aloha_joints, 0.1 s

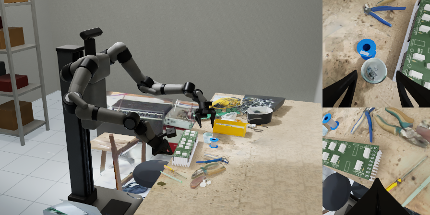R joints -24 58 -22 -94 64 40 -20, 548 -283 83, 56 47 -68, 37 -88 -30, 0. L joints -27 8 -8 -78 -22 32 -69, 635 73 91, 32 -65 -69, -90 -44 0, 62. Camera 1003 -1653 833, -32 88 -34, 94 34 0
[-0.474, 0.138, -0.147, -1.367, -0.380, 0.553, -1.201, 0.69, -0.421, 1.019, -0.377, -1.643, 1.110, 0.699, -0.354, 0.00]

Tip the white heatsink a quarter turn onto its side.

[-0.337, 0.202, -0.137, -1.630, -0.314, 0.764, -1.163, 0.67, -0.421, 1.019, -0.377, -1.643, 1.110, 0.699, -0.354, 0.00]
